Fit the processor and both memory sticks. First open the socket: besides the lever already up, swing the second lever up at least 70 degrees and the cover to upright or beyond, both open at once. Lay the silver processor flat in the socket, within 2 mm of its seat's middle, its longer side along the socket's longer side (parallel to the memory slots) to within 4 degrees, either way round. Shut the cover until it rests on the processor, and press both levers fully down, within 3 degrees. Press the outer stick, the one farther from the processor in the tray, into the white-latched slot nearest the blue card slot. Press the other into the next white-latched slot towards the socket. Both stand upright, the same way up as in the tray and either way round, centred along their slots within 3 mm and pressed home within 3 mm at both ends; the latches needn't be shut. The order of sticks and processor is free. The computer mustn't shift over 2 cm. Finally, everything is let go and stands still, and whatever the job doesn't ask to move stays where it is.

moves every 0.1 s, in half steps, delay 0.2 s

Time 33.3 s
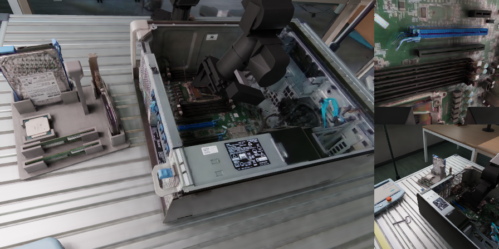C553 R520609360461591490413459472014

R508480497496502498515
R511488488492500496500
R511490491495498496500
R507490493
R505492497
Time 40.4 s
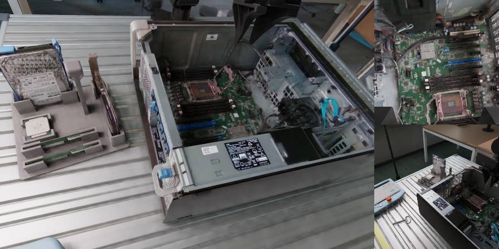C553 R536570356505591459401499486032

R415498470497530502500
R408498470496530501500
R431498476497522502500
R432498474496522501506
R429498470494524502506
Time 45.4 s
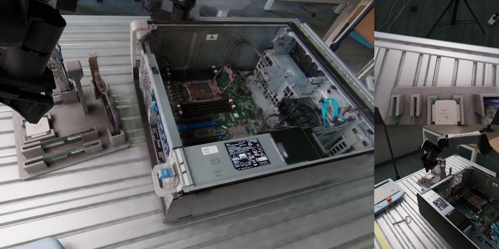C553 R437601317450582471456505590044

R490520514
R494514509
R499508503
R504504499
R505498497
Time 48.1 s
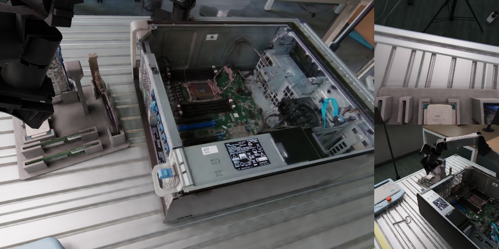C553 R434608319452583474453501589044

R489526505
R490528507506502498500
R490526507
R489522505
R488514503
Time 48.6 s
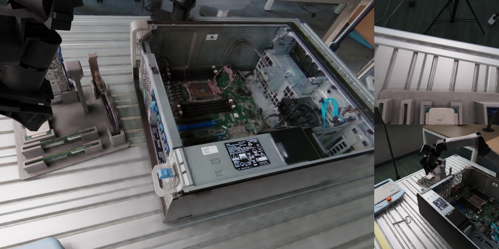C553 R434610318451583473453501588044

R487508502
R487506502
R488506501
R489506502
R494504502
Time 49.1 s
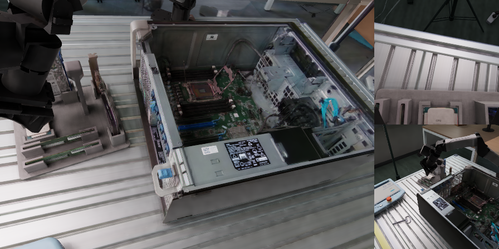C553 R434611318452584474453500588044

R496502501
hold
hold
hold
hold
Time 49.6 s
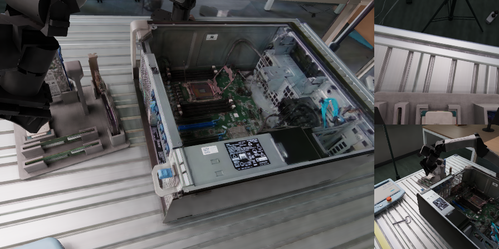C553 R433612318451584475454500589044

hold
R499506503
R498512504
R499514506
R501522509503500498500
R504526514507500496500
R503524512505500497500
R505528511507500496500
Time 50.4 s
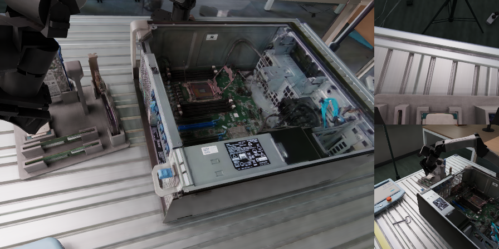C553 R432612318451583474454501589044

R506534513507500496500
R505532511507500496500
R505526511507500496500
R504520509505500497500
R503516508
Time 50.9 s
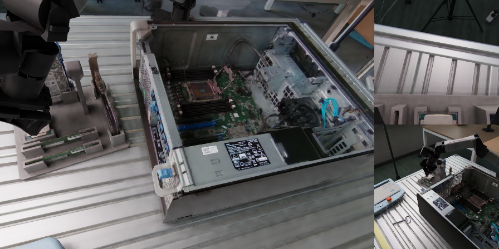C553 R432614318451584475454500589044

R502510506
R503508505
R503508505
R503508505
R502506503
R502506503
R503506505502500499484
R503506505502500499484
R503506505502500499492
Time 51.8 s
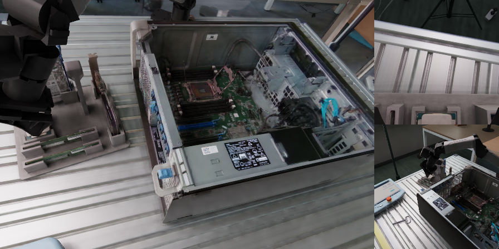C553 R432616319452584476454499589041

R504506507503500498493
R504506507503500498493
R503506505503500498493
R503506505
R503506505
R503504505
R503504505
R502490503500500500490
R500474500497500502490
R500460500495500503490
R499446498491500504504
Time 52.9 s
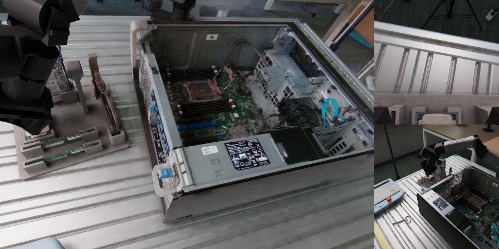C553 R432616319452584476454499589035

R498432494489500505500
R496416491486500507500
R496418491486500507500
R496418491486500507490
R496418491486500507490
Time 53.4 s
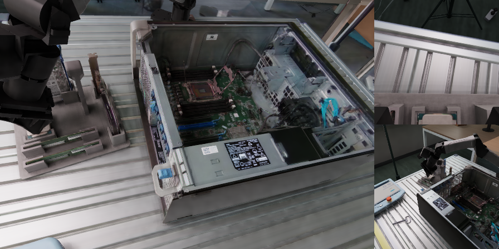C553 R432616319452584476454499589035

R495420489486500507504
R495422489486500507500
R495430489487500506500
R495446489489500505500
R496472491493500504490
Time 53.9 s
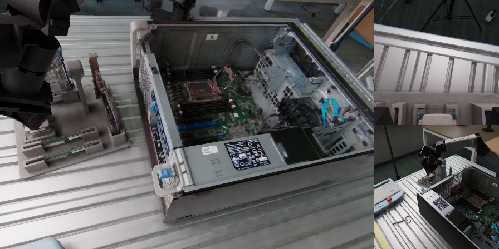C553 R432611319451583474454500589035

R498494494
R498502494498500501504
R498502494
R498502494
R498502497
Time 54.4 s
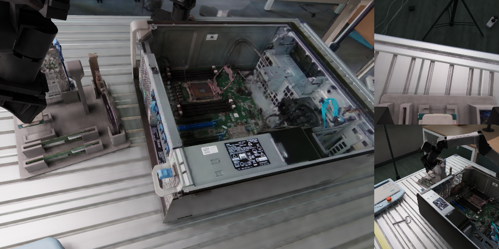C553 R432605319450582472454502589035

R498502497500500500490
hold
R499504498500500500504
R500506500
R501508502
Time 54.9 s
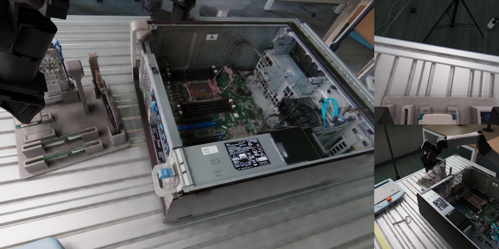C553 R432605318449581471454503589035

R501508502
R501508502
R501508502
R501508502
R501508502502500499490
R502508503503500498504
R502508503
R508466487493492504500
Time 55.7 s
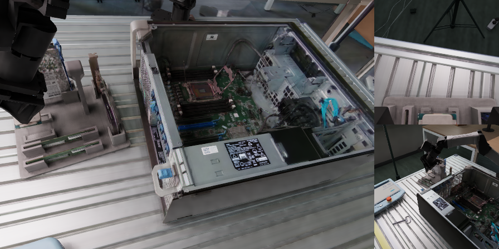C553 R431604318449581470454504589035

R513424472483486511500
R525382466478478514490
R540346470477474516490
R540362473478478514504
R557368488485470510500
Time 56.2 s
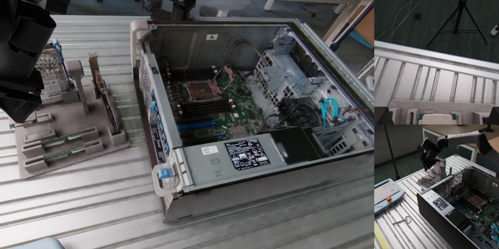C553 R431599316448578465450505587035

R574384506496464505500
R584410528510460501500
R588424535512460499490
R581430530509462499490
R579436536509464496504
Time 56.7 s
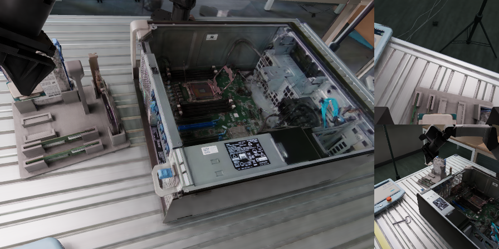C553 R441580317452575455436505576035

R582444544511464495500
R578450541511466495500
R584452542508464497500
R588456542504464499490
R593458546503464498490
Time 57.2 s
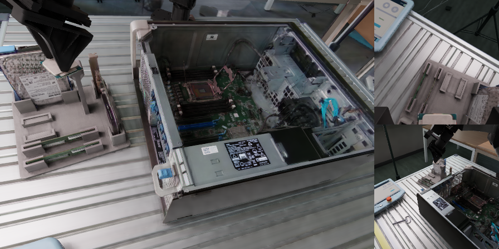C553 R455573325464582455422500563035

R570464532502472499504
R572470531499472498500
R578480537500470500500
R590482541500466500500
R573476526497472499490
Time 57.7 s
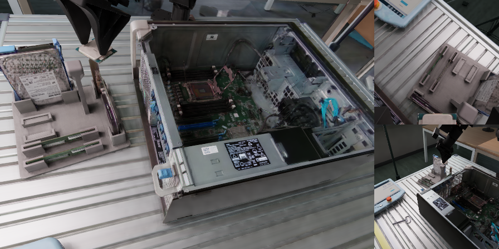C553 R468569332473584453412499548035

R572476524494472499490
R577484528497472499504
R589492536500470500500
R573488523497474499500
R573488523497474499500
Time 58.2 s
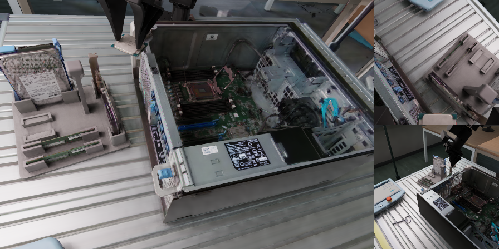C553 R482568338482585451405498533035

R576490526497472499490
R586492534499470498490
R572490524497476499504
R570490525496476498500
R575494529497474499500
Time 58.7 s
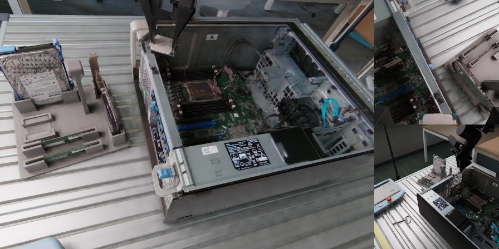C553 R497569343490586450401498516035

R587498536499468498500
R570494525499474498490
R564506527496474498490
R566520533497470499504
R569526542499468498500
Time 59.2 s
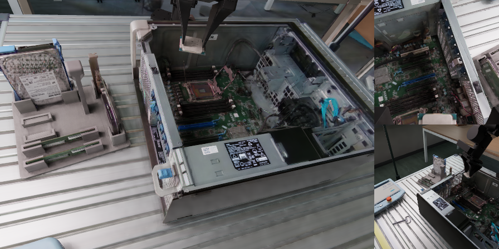C553 R511570347499586449400499500035

R566540540495470496500
R552552538488478496500
R542564541488482496490
R530544538493486497490
R520546533494486499504
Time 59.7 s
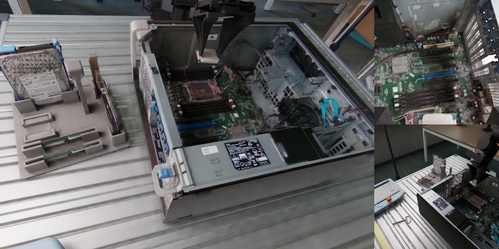C553 R522579352508583445401499485035

R517552525489486498500
R518570534489484498500
R515556533496486498500
R513552530500488500490
R514540517497490499490
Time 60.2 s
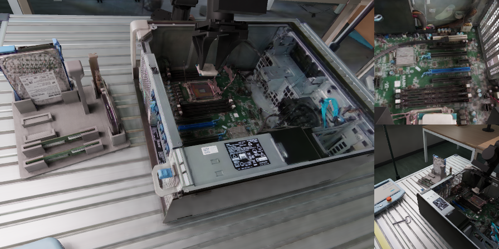C553 R524593357512579440402499479035

R514540517499490498504
R513540520502490499500
R513526515502492499500
R511524512504492499500
R511526509507494500490
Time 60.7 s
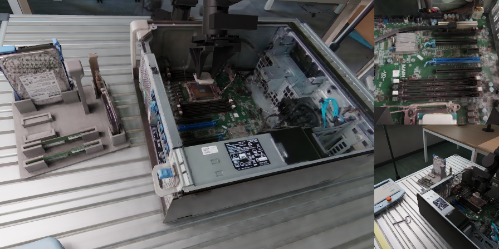C553 R525601359514578440403498476035

R510530508510494501490
R509534511511494502504
R510530508510494501500
R510526508510494501500
R511528505510494501500
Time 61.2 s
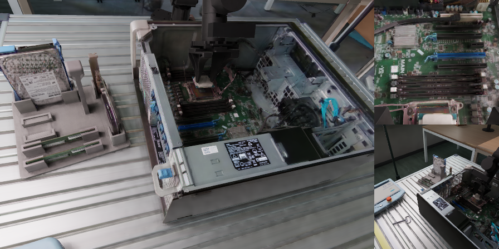C553 R525605360514580442403499475035

R509520503507496500490
R511510502
R510502501502496499504
R510502501
R510502501
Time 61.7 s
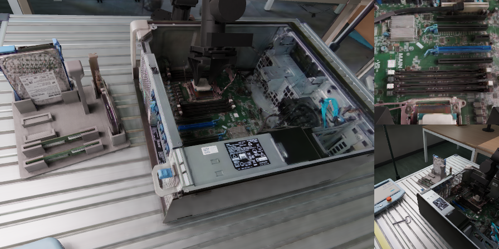C553 R525608361513583446403499475035

R510502501
R510502501502496499490
R507500500
R505498497500498500504
R502498496
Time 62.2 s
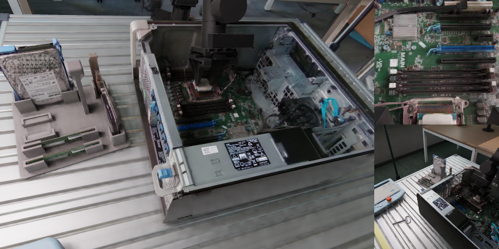C553 R526609361514583446404499473035

R502496496
R499496496
R499494496
R501496497497500499490
hold
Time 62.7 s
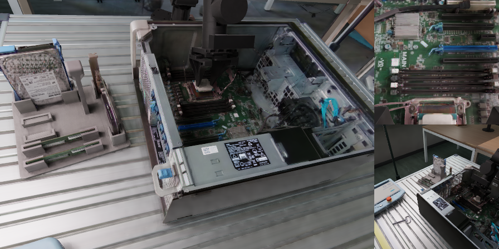C553 R526609361515583447404500473035

R500498500500500500504
hold
R501504497
R501510497503500501500
R501512497
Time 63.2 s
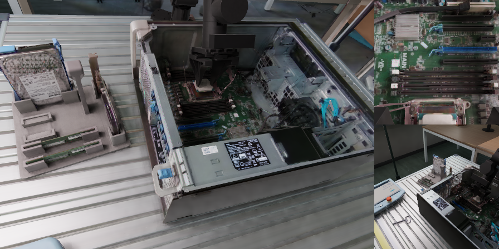C553 R526609361515583447404499473035

R499514496506500501490
R501514494
R501512494503500501504
R499510498
R501504497
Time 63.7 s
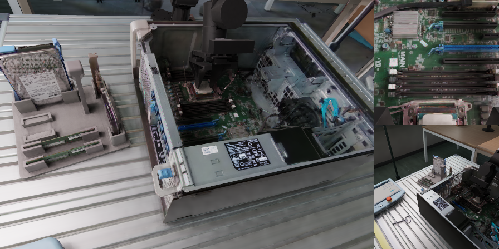C553 R526611361514585449404500473035

R499502496
R499502496500500500490
R499502496
R499500496500500500504
hold
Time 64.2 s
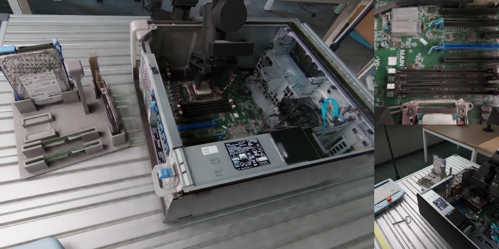C553 R526612361514585450404500472035

hold
hold
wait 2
R500504500500500500490
R500508500503500501490
R499512503506500501504
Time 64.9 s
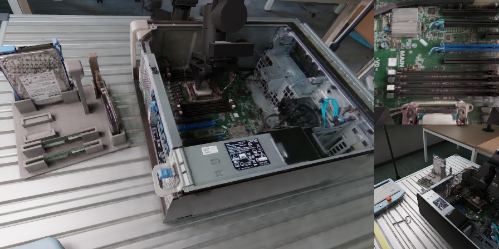C553 R526612360514585450404500472035

R501512504
R499508506
R499506506
R497506507
R499506506
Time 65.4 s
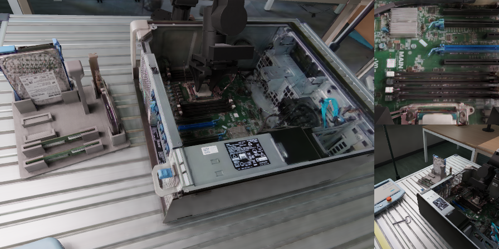C553 R527613360514586450404500472035

R499506506503500501490
R499506506
R499506506503500501504
R499506506
R499506506
R499506506
R499506506
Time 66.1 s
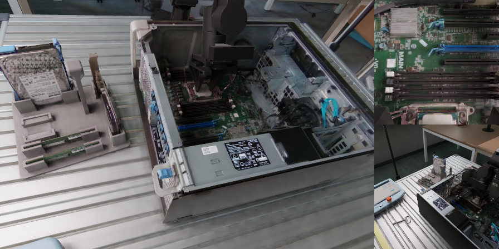C553 R527613360514586450404500472035

R499506506503500501490
R499506506
R499506506503500501504
R499498506500500500500
R498492504497500499500
R498492504
R498492504
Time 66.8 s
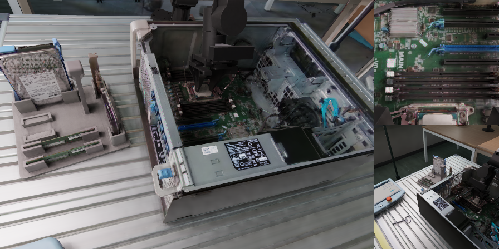C553 R527613360514586450404500472035

R499492506
R499492506497500499490
R499492506
R499492506497500499504
R499492503
R499492498
R499492496
R501494497
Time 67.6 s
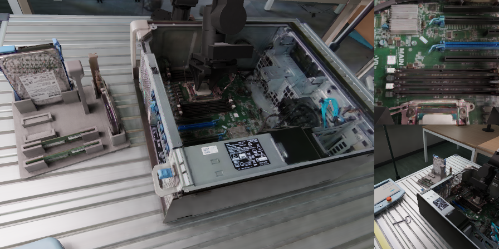C553 R526613361514586451404500472035

R501498497497500499490
hold
R501500497500500500504
R501498497
R501498494
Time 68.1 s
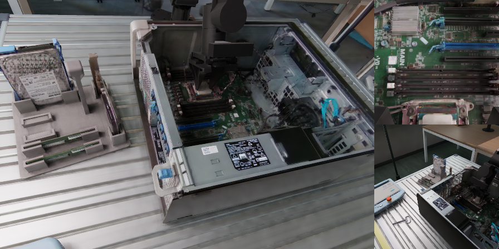C553 R526612361514585450404500472035

R500498493
R499498491
R499498491
R499498491500500500490
R497498492
R497498492500500500504
R497498492
R499498491
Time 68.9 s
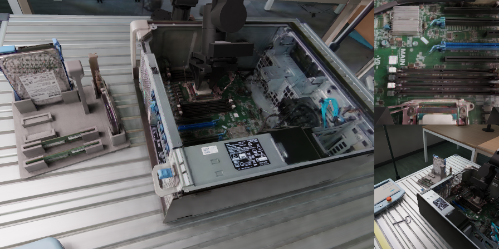C553 R526612361515585450404500471035

R500498493
R499500496500500500490
hold
R498504501501500502504
hold
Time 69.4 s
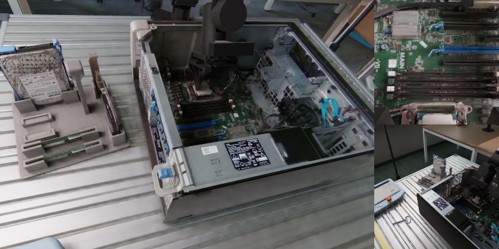C553 R526612360515585449404500471035

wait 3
R502500503
R502500506500500500490
R502500506
R502502506500500500504
R502502506
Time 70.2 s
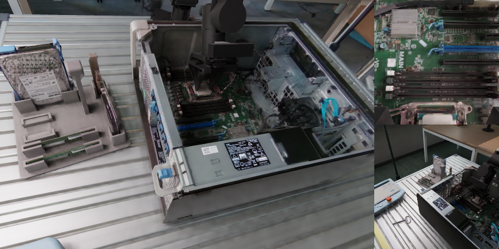C553 R526612360515585450404500471035

R502502506
R502500506
R502502506
R502502506
R501502504500500500490
R499502506500500500504
R499502506
R499502506
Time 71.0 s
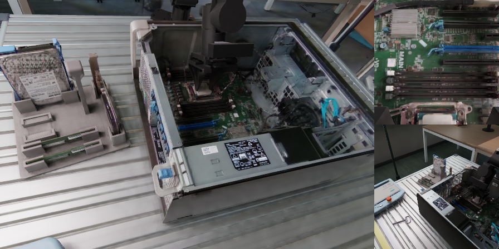C553 R526612360515585450404500471035

hold
R501498502500500500490
R502496499
R502496499497500499504
R502496499
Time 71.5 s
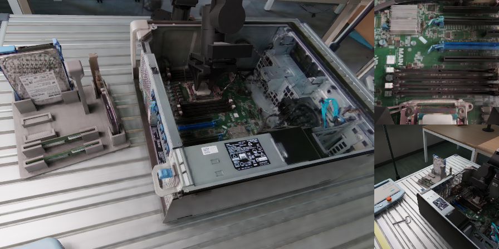C553 R526613361515586450404500471035

hold
hold
R500500500502500499490
hold
R502504499503500501504
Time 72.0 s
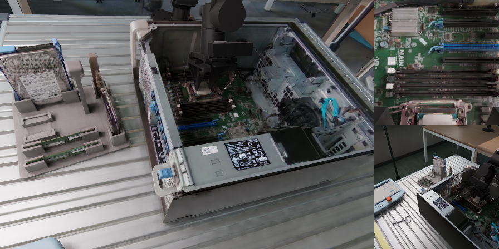C553 R526612360515585449404500471035

R501506497
R501510497
R502512496
R502512496
R502512499504500502490
R502512499506500501504
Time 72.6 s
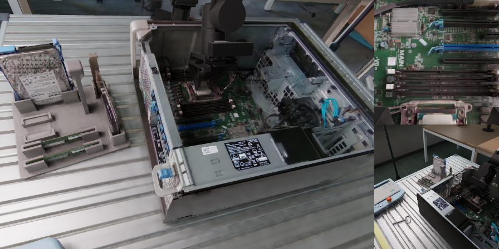C553 R526612360515585449404500471035

R502512499
R501510497
R499502496501500502490
R499502496
R501502497502500499504
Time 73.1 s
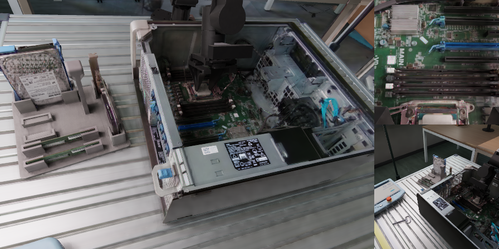C553 R526613360515586450404500471035

hold
hold
hold
R499502498500500500490
R499502498500500500515
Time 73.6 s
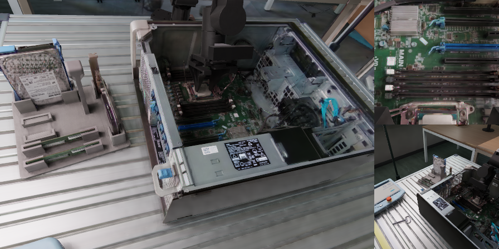C553 R526613360515586451404500471035

R499502498500500500515
R500502500500500500511
R494502499
R494502499
R496502501
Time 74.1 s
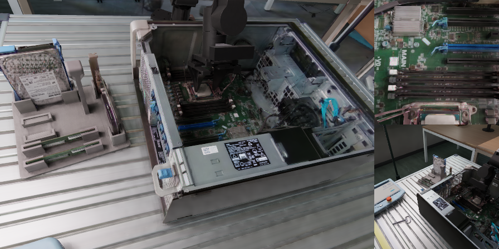C553 R527613360516586451404501471050

hold
R497502499
R498488497496500501500
R500474493490500499500
R498458494493500500494
R496444493496502501494
R494428499507502503487
R495414496512502504490
R510404501515502504464
R527410511519502507472
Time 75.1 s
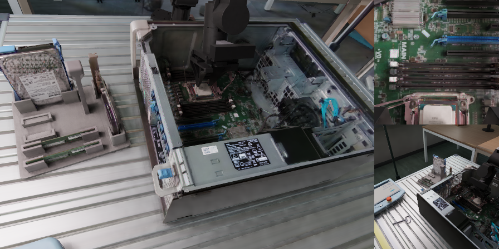C553 R526609363513590459404501471032

R524442508512502504482
R521470498
R506484498
R501488502
R503486501
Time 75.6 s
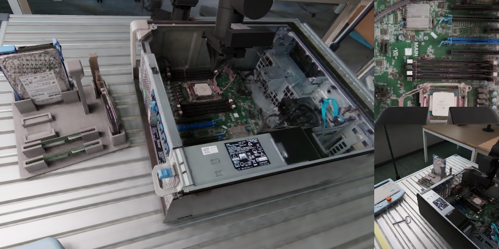C553 R529598364510594469404500471000

R503486501
R503486498
R503488498
R503490498
R503494501
